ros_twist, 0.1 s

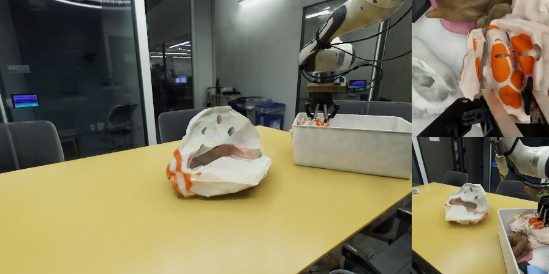R 643 -323 123, 0 0 -100, 79 61 0, 32. Camera 2 537 343, 86 -43 -26, -45 -89 -3

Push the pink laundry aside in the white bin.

twist: {linear: {x: 0.000, y: 0.000, z: 0.000}, angular: {x: 0.00, y: 0.00, z: 0.00}}
gripper: {position: 0.000}
